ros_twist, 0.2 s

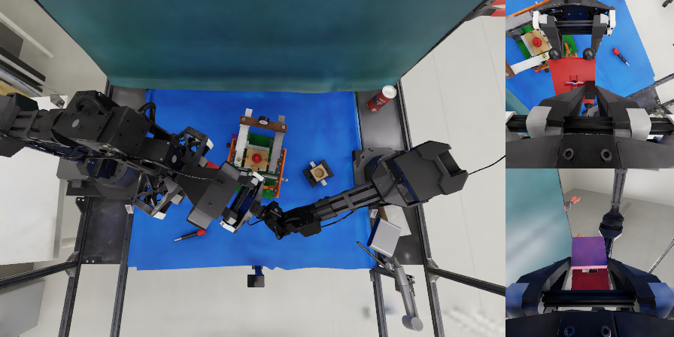R -80 93 293, 46 83 32, -88 48 3, 52. L -91 126 377, -12 -12 -98, -87 50 5, 15. Camera -147 15 801, 21 -2 -98, 2 -100 2

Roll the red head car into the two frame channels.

right_twist: {linear: {x: 0.001, y: 0.001, z: -0.002}, angular: {x: 0.01, y: 0.01, z: 0.04}}
right_gripper: {position: 0.011}
left_twist: {linear: {x: 0.000, y: 0.000, z: 0.000}, angular: {x: 0.00, y: 0.00, z: 0.00}}
left_gripper: {position: 0.000}
